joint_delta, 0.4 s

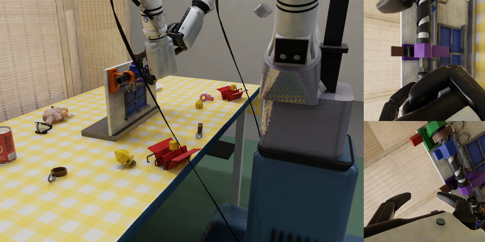R joints 117 -43 -17 -117 -105 11 -59, 399 -39 277, 96 -3 -28, -22 50 -84, 43, tips -7 68 134, -6 131 141, -14 89 85, -32 88 81, -51 93 79. L joints -96 -62 -5 -78 -157 47 6, 423 64 194, 85 -24 -46, -48 -2 -88, 22, tips 13 73 133, 16 119 139, 20 86 84, 37 87 77, 55 94 72. Camera -49 878 391, 36 -86 -35, -92 -39 0

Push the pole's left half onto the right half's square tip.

R538426444520389481467498t500499500i500501500m500500500l500500500 L500500500500500500500478t500500500l500500500
